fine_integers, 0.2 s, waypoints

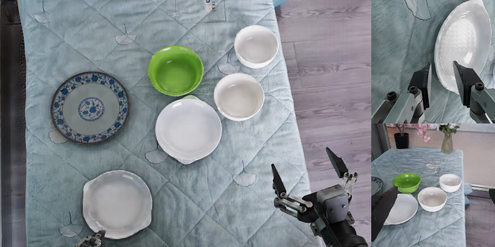R 423 -197 263, 95 17 -25, 18 -98 2, 100. L 358 183 44, 58 -28 -76, 70 -31 64, 25. Camera 153 34 1208, 35 -4 -94, -12 -99 0
42291,-19746,26262,-23990,-2409,-18577,10040,35764,18286,4379,21057,13543,4828,2510

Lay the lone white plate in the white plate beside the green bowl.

42291,-19746,26262,-23990,-2409,-18577,10040,36354,17981,3080,21189,13432,4819,2463
